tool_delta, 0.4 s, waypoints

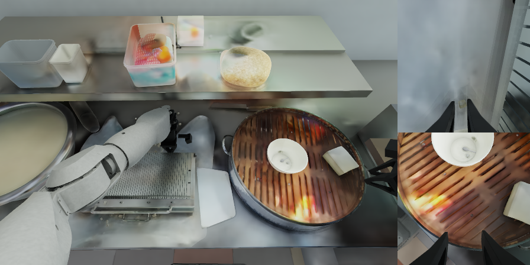R 497 535 216, -36 86 36, 72 1 70, 35. L -138 835 468, -3 97 -25, 1 -24 -97, 13. Base. Camera 849, 0 82 57, 100 0 0

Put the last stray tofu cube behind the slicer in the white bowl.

R500500500501500500501 L501501500500500501494 B500500499
